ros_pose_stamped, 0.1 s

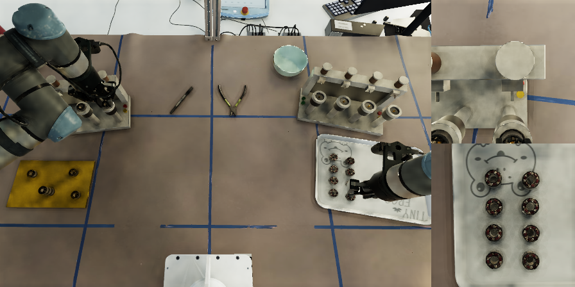R 292 -440 108, 0 0 -100, -19 -98 0, 39. L 574 331 147, 0 1 -100, 11 -99 -1, 25. Camera 186 -21 802, 35 0 -93, 0 -100 0
right_pose: {position: {x: 0.2922, y: -0.4396, z: 0.1084}, orientation: {x: 0.995, y: -0.096, z: 0.000, w: 0.002}}
right_gripper: {position: 0.0387}
left_pose: {position: {x: 0.5743, y: 0.3310, z: 0.1466}, orientation: {x: -0.998, y: -0.056, z: 0.002, w: 0.003}}
left_gripper: {position: 0.0247}

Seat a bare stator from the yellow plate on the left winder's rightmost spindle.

right_pose: {position: {x: 0.2922, y: -0.4397, z: 0.1083}, orientation: {x: 0.995, y: -0.096, z: 0.000, w: 0.002}}
right_gripper: {position: 0.0391}
left_pose: {position: {x: 0.5742, y: 0.3310, z: 0.1465}, orientation: {x: -0.998, y: -0.055, z: 0.002, w: 0.003}}
left_gripper: {position: 0.0041}
